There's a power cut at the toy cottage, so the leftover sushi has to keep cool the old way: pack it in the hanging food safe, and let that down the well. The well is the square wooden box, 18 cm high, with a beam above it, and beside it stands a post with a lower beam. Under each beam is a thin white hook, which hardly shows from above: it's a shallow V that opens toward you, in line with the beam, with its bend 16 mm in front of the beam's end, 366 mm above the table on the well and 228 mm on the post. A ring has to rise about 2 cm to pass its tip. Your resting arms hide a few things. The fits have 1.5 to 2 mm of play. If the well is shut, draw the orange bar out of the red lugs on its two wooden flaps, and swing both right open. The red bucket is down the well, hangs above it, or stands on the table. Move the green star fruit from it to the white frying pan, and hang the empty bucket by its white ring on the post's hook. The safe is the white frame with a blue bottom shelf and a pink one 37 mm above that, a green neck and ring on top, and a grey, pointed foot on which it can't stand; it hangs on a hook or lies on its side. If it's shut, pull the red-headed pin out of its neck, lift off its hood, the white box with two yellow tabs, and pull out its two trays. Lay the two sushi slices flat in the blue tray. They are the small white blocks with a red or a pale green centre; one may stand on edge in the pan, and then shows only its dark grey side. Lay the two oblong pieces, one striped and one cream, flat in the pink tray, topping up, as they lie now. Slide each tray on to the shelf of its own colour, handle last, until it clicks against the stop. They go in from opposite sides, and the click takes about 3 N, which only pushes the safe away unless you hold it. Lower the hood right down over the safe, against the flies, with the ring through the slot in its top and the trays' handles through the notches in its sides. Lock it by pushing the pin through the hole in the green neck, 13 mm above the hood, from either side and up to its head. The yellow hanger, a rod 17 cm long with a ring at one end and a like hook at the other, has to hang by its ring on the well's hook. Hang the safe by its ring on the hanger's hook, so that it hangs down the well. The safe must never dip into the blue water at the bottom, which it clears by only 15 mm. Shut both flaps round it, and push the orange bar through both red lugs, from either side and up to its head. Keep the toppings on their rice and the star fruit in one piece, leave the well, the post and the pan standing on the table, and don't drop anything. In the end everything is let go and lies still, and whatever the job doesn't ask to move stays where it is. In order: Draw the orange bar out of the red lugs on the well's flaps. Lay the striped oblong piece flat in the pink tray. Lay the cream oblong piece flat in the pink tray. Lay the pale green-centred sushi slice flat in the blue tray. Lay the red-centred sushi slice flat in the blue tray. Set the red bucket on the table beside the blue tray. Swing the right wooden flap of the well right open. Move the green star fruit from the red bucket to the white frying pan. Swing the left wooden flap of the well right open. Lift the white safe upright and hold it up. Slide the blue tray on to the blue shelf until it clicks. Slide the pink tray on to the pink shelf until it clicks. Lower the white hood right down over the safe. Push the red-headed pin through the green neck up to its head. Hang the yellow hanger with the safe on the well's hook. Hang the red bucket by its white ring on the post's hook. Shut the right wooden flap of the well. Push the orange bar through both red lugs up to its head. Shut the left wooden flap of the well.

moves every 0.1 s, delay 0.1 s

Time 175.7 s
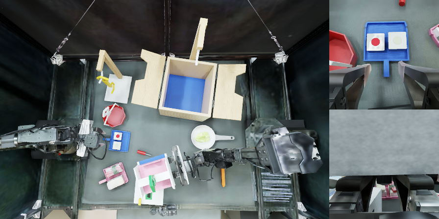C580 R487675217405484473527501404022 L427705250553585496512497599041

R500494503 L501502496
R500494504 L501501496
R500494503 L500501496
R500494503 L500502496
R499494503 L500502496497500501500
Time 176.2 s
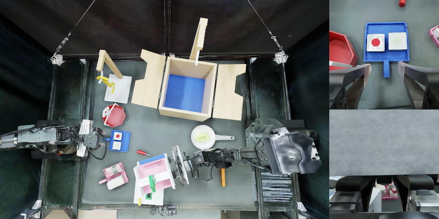C580 R486675217405484474527501404022 L428705250554584496512497599041

R500494503 L500502496497500501500
R500494503 L501501496
R500493503 L500502497498499502500
R500494503 L500502496
R500494503 L501502496
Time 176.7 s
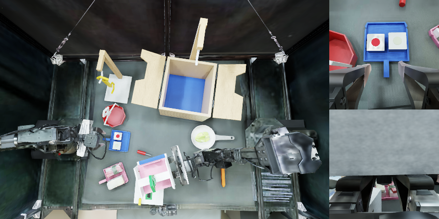C580 R486675217405484474527501404022 L427705250553584496511497599041

R500494503 L501502495
R500493503 L501501496
R500493503 L501501496
R500494503 L499513495496500502494
R500494503 L498522494496500503494
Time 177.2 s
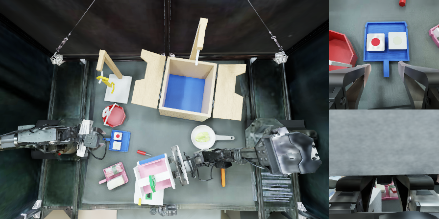C580 R486675217405483474527501404022 L427706250553584496512497599041

R500494503 L497521496496499504491
R500495502 L497519497497499503494
R500495502 L497519498497498503500
R500495502 L497517498497497502500
R500495502 L498515498497497502500
